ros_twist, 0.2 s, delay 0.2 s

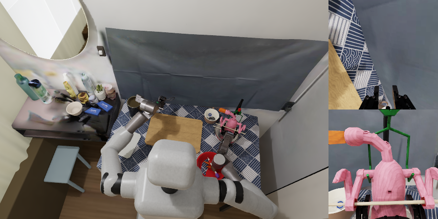R 463 -380 129, 93 -38 0, -38 -93 1, 69. L 602 62 182, 70 -30 -65, 61 -22 76, 25. Camera -181 10 1243, 56 4 -83, 7 -100 0

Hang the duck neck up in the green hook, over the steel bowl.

right_twist: {linear: {x: -0.138, y: 0.056, z: 0.021}, angular: {x: -0.01, y: -0.01, z: 0.01}}
right_gripper: {position: 0.070}
left_twist: {linear: {x: 0.000, y: 0.000, z: 0.000}, angular: {x: 0.00, y: 0.00, z: 0.00}}
left_gripper: {position: 0.026}
